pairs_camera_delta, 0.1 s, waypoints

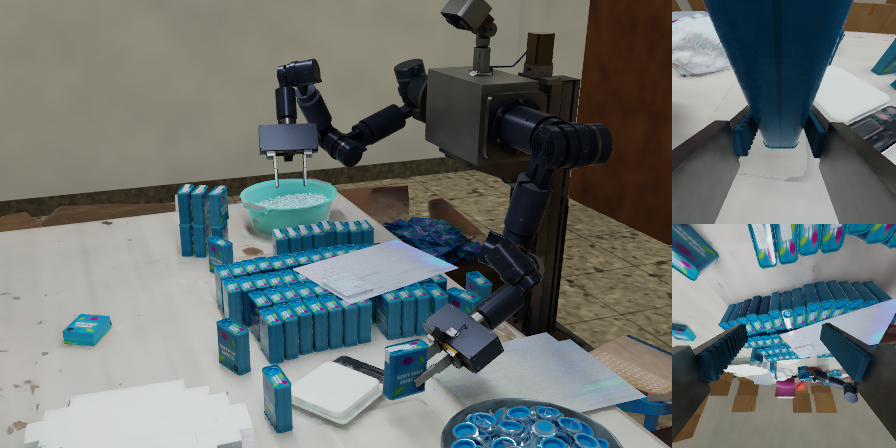R -123 -115 2062, 7 98 -17, 99 -5 13, 69. L 153 293 1467, -79 57 -23, -46 -31 83, 34. Camera 864, 0 -94 -34

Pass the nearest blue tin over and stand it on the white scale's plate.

R: position x=+0 y=+0 z=+0 rotation rx=+0.0 ry=-0.5 rz=-0.1 grip=+1 | L: position x=-84 y=-13 z=+17 rotation rx=-0.4 ry=+7.1 rz=+3.0 grip=-16
